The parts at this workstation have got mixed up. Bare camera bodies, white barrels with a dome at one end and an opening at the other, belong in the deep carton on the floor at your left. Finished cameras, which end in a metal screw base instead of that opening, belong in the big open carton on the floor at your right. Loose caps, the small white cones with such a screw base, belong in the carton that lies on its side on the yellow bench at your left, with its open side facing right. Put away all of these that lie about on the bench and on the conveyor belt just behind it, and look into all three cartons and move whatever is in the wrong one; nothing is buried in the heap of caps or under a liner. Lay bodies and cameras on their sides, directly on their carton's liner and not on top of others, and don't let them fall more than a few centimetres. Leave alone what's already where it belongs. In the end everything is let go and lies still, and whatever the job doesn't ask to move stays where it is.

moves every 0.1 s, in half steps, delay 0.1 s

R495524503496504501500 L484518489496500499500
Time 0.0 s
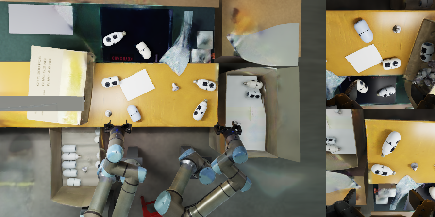C596 R630925211501589546400500501087 L477927216499589546400498504088

R489548506491508504500 L466534477490500500500
R479596512484514507500 L433568455480496498500
R473624515480518509500 L413588441474494497500
R468650517476522510500 L397604432470486495500
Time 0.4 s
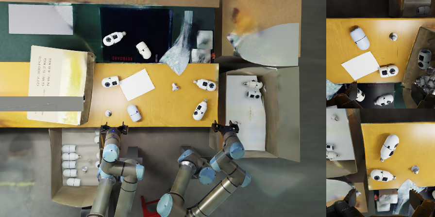C596 R628936212501592540400498507087 L469934211499592539400498503088

R467650516474524509500 L395602432471482493500
R468650517474526507500 L392600434473472493500
R466650518474526507500 L392600434473468493500
R468650519475526506500 L392600434475460493500
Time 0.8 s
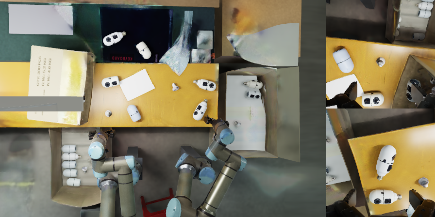C596 R622963215501597525403495523087 L450953198500598522401502489088

R467652516475526506500 L393600432479456492500
R468648517475526504500 L393598430483454493500
R469648515475526504500 L395598428487454496500
R477616512479522502500 L396598426489454496500
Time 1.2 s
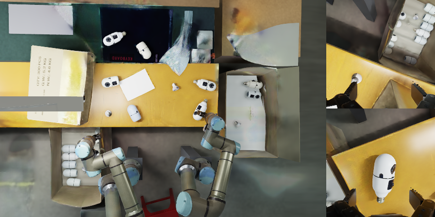C596 R617990218500600509408497540087 L430971186500600509407503463088

R482590509484516501500 L396600424492452497500
R493542505492508501500 L396598424494452497500
R495518503 L400598423494452499500
L400598423494454499500
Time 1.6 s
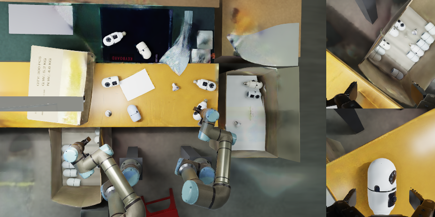C596 R614999219500600499412500548087 L412989172500600504423503437088

L401600421496454499500
L398600422498454500500
L401600421498454500500
L400600423498454500500
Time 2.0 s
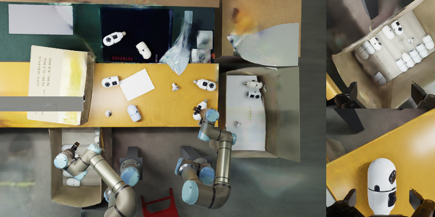C596 R614999220500600499412500548087 L394999158500600502444501417088

L398598422498454500500
L398598424498454500500
L398598422498456500500
L400598425500456500500
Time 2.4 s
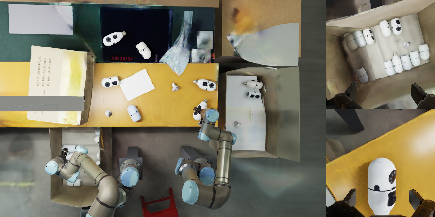C596 R614999220500600500412500548087 L376999144500600500470500405088

L400598425500456500500
L419580441500464500500
L439560454500474500500
L469528478500488500500
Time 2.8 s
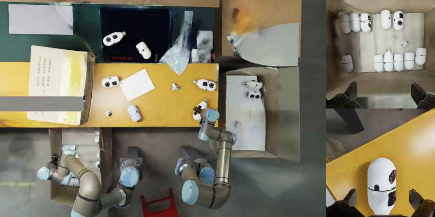C596 R614999220500600500412500548087 L360999132500600500495500400088

L486512489
hold
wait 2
R498528500
R494554501
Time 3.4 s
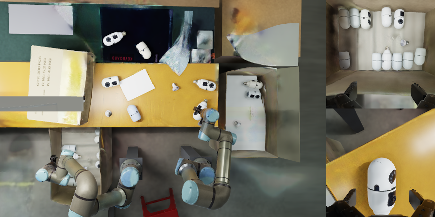C596 R614999220500600500412500548087 L357999129501600500498500400088

R494586499
R496596499
R498580498
R498556498
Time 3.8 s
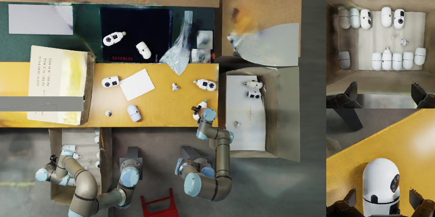C596 R613999220500600500412500548087 L357999129500600500498500400088

R498526498
R500516498
R500504498
hold
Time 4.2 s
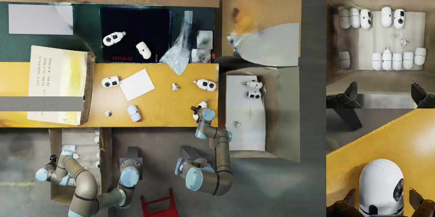C596 R613999220500600500412500548087 L357999129500600500498500400088

R500502498500500500460
R500500498500500500460
R500500498500500500460
R500500498500500500460
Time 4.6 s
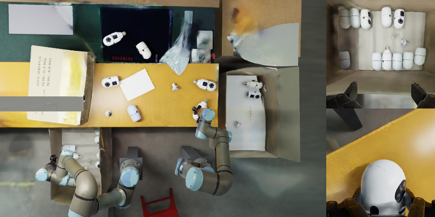C596 R613999220500600500412500548069 L357999129500600500498500400088

R500500500500500500460
R500500500500500500460
R500498500500500500460
R502472500
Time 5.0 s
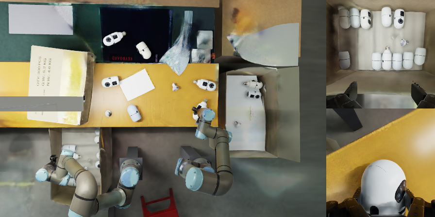C596 R613999220500600500412500548069 L357999129500600500498500400088

R504446501
R539420509500486500490
R570416515500474500490
R615438525500454500490
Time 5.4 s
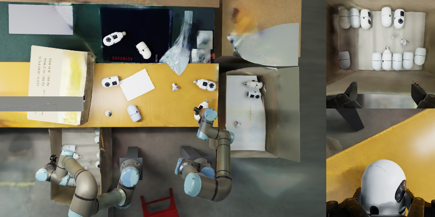C596 R617999220500600499410500544069 L357999129500600500498500400088

R633466530500444500490
R646514533500426500490
R646540535500418500490
R642568534500410500490
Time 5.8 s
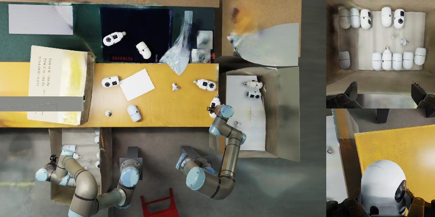C596 R640999226500600500400500507069 L357999129500600500498500400088

R640574536500408500490
R634584533500408500490
R632588534500408500490
R628594534500408500490
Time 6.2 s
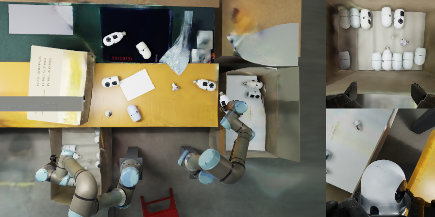C596 R665999232500600500413500451069 L357999129500600500498500400088

R626596533500408500490
R620602532500414500490
R618606534500418500490
R609614536500428502490
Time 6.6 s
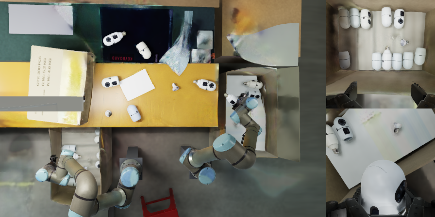C596 R688999238500600500452500412069 L357999129500600500498500400088

R605618538500432502490
R589628539500450500490
R576636540500460500490
R554648540500482500490
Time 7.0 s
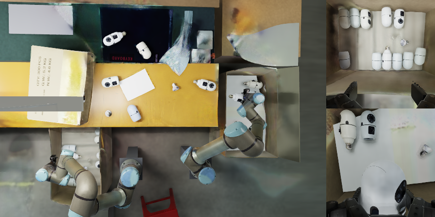C596 R706999245500600500490500401069 L357999129500600500498500400088

R539652540500494500490
R526658537
R521658538
R514660533500496502490
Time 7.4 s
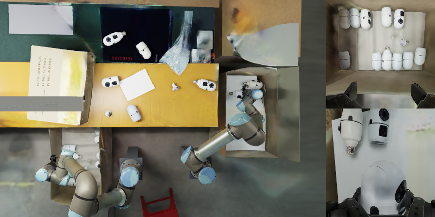C596 R714999252500600501494501400069 L357999129500600500498500400088

R509660528500492502490
R503644519500492502490
R500628512
R497586506
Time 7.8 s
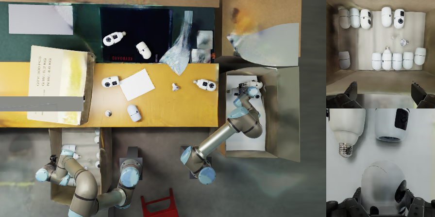C596 R716999257499600500498500400069 L357999129500600500498500400088

R497556504
R496524501
R496514501
R496506499500498500519
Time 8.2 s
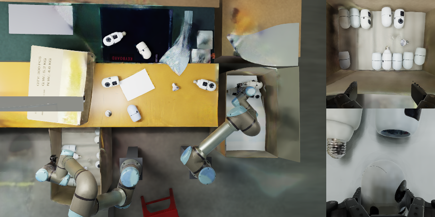C596 R716999257499600500498500400069 L357999129500600500498500400088

R498504500500498500519
R498502500500498500519
R496502499500500500512
R496502499
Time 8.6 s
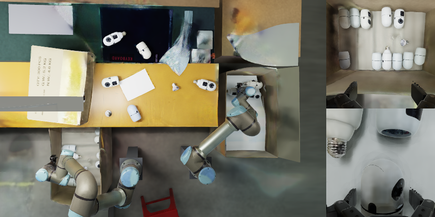C596 R716999257499600501499501400087 L357999129500600500498500400088

hold
hold
hold
R500474500
R500448500
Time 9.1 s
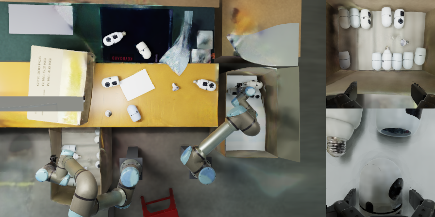C596 R716999257499600500499500400087 L357999129500600500498500400088

R517408495507502495500
R536388490514506492500
R583402470533512484500
R620428457549518478500
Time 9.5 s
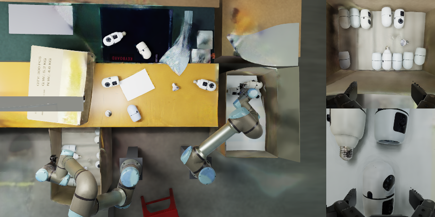C596 R719999256502600506497506400087 L357999129500600500498500400088

R646478445551518479500
R648504446544516482500
R620526455528508489500
R590522466520504491500
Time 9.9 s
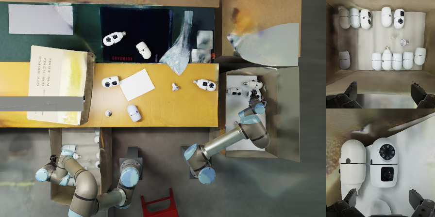C596 R743999247516593533489535407087 L357999129500600500498500400088

R545512486507500497500
R520504491
R502500498
hold
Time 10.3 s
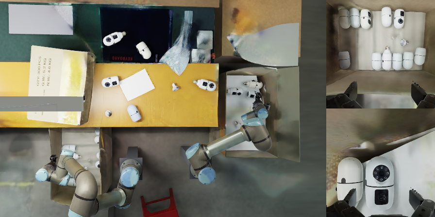C596 R751999244518591538489540409087 L357999129500600500498500400088

R504496501
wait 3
R510520512
R518544522
R520574534
R516586535
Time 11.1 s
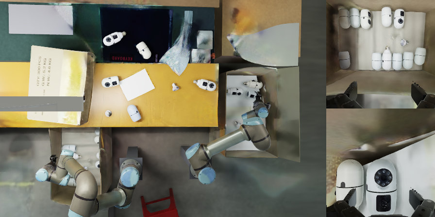C596 R754999246519590538490541409087 L357999129500600500498500400088

R511572528
R507552520
R499526508
R499518506
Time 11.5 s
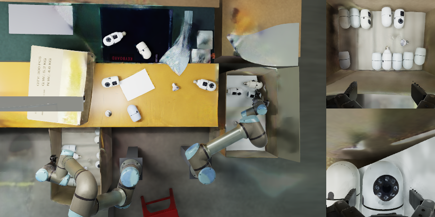C596 R757999251519590538489541409087 L357999129500600500498500400088

R496508499
R496506499
R496502499500500500460
R498500500500500500460
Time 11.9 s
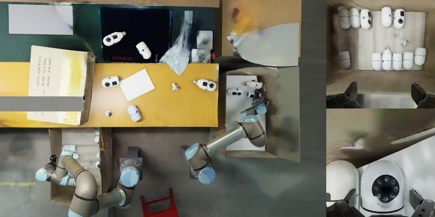C596 R756999251519591538489540409086 L357999129500600500498500400088

R498500500500500500460
R498500500500500500460
R498500500500500500460
R498500500500500500460
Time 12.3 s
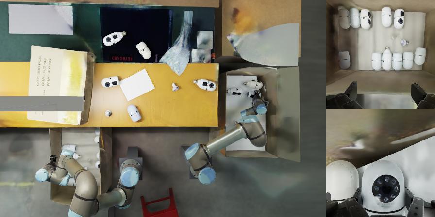C596 R756999251519590538489541409068 L357999129500600500498500400088

R498474500500500500460
R496448499
R476400498489500506490
R458372494478500510490
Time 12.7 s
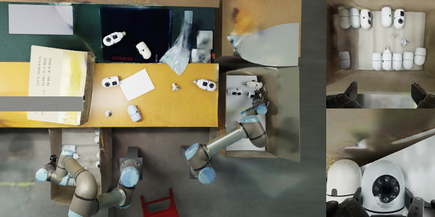C596 R755999251518591537489540409068 L357999129500600500498500400088

R437352490475500512490
R433356490482500507490
R425358488489500506490
R425358490491500504490
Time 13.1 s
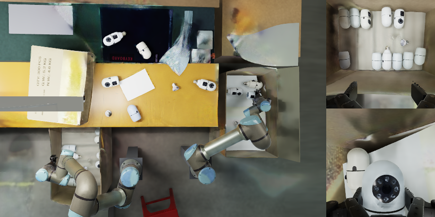C596 R744999249512596525487527404068 L357999129500600500498500400088

R423358488491500502490
R423358488493500503490
R419362487494500501490
R417364489496500501490
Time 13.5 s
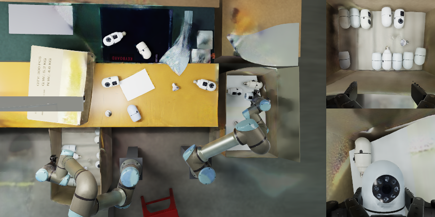C596 R729999247509598520486521403068 L357999129500600500498500400088

R404372489
R399378488498498502490
R384390487
R381396486498498502490
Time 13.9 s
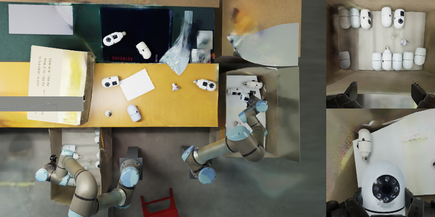C596 R711999244508598518487519403068 L357999129500600500498500400088

R371406484
R369412484498498500490
R362422485
R362426487500496500490
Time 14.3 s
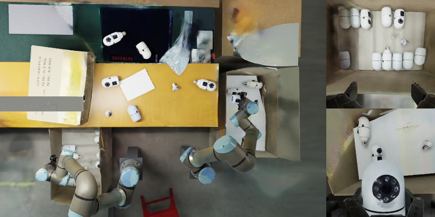C596 R688999241508598516488517402068 L357999129500600500498500400088

R358432486
R356436486
R352442485500498498490
R352444485
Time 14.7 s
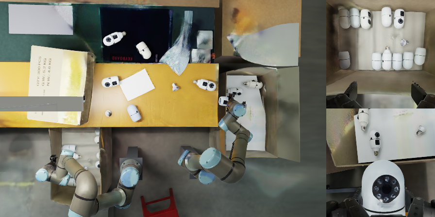C596 R662999239507598517489517402068 L357999129500600500498500400088

R350448485502496498490
R350450485
R348454484502496498490
R348456484
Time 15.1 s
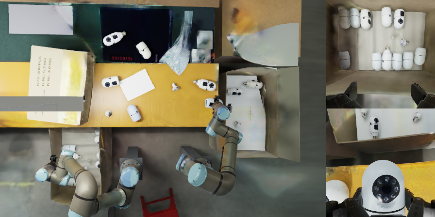C596 R634999236508598517491518402068 L357999129500600500498500400088

R346460484502496498490
R346460484
R346464486504496499490
R346464488504496499490
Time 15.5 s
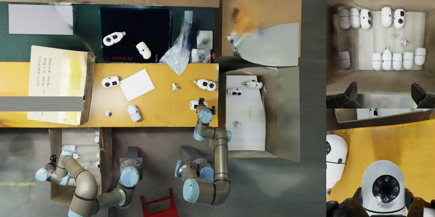C596 R606999232508598518493519402068 L357999129500600500498500400088

R344472488507496497490
R344474488507498497490
R342486485509498496490
R344492488509498496490
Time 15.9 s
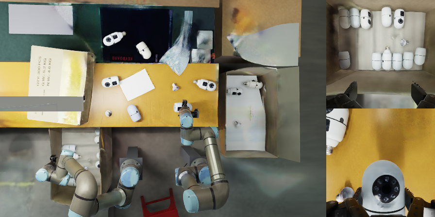C596 R578999230509597522496522403068 L357999129500600500498500400088

R348518488513498494490
R353536493518498493490
R363564493522500492490
R369576494524500490490
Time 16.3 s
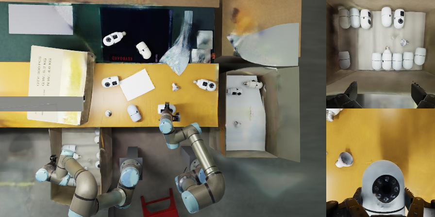C596 R551999228513594531498531405068 L357999129500600500498500400088

R413586496518500493490
R449584499511500496490
R487562502
R492546499
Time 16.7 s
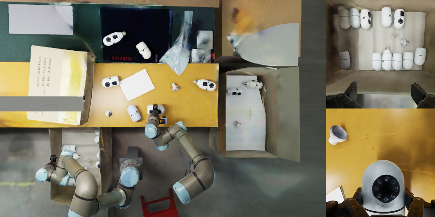C596 R536999227517590540499540409068 L357999129500600500498500400088

R500522500
R500512502
R500502502500500500519
R500500502500500500519
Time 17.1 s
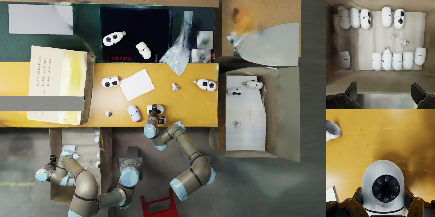C596 R535999227517590540499541409068 L357999129500600500498500400088

R500500502500500500519
R500500502502500500513
hold
hold
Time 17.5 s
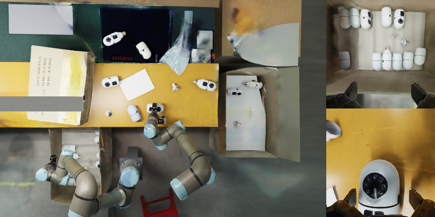C596 R535999227517590540499541409087 L357999129500600500498500400088

hold
hold
hold
R496476489
R492452478
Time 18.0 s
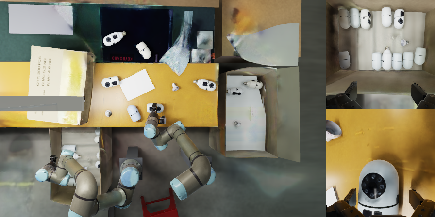C596 R535999227517590540499541409087 L357999129500600500498500400088

R498408467493500503500
R506384465489500504500
R549380487475500512500
R588398510467502516500
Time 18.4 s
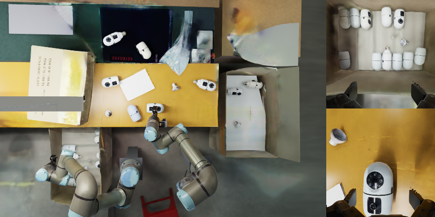C596 R536999221515592535499536407087 L357999129500600500498500400088

R626434543464510518500
R634458557470514517500
R642488569477520514500
R643498573481522513500
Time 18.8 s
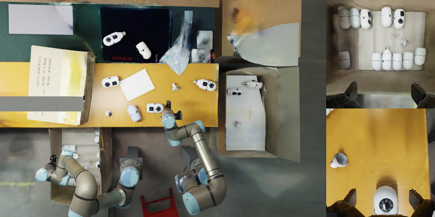C596 R557995228507599515491516402087 L357999129500600500498500400088

R641510575484522507500
R641514577487518506500
R639518576491514504500
R641522577493512505500
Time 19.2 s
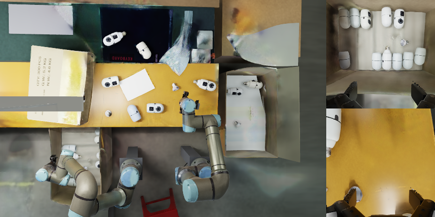C596 R582996241502600505478505403087 L357999129500600500498500400088

R639526576493510503500
R638526578495508503500
R636526578
R636528578498502500500
